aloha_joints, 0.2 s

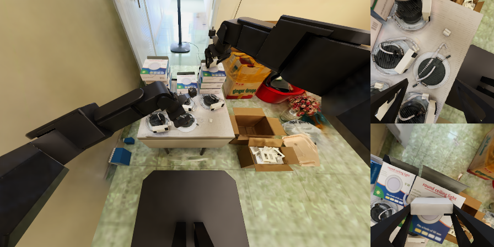R joints -80 13 83 -38 -81 0 65, 800 -123 138, 31 14 -94, 42 -91 0, 71. L joints 44 -31 -62 108 54 -2 -76, 494 41 73, 17 -39 -91, -91 -41 0, 98. Torso joints 200. Base. Camera 221 27 463, 51 0 -86, 0 -100 0
[0.772, -0.543, -1.081, 1.893, 0.945, -0.030, -1.330, 0.98, -1.396, 0.224, 1.457, -0.662, -1.406, -0.003, 1.131, 0.71, 0.200, 0.000, 0.000, 0.000]

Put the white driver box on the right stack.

[0.792, -0.548, -1.107, 1.893, 0.951, -0.025, -1.322, 1.00, -1.396, 0.223, 1.459, -0.662, -1.406, -0.003, 1.130, 0.65, 0.200, 0.000, 0.000, -0.001]
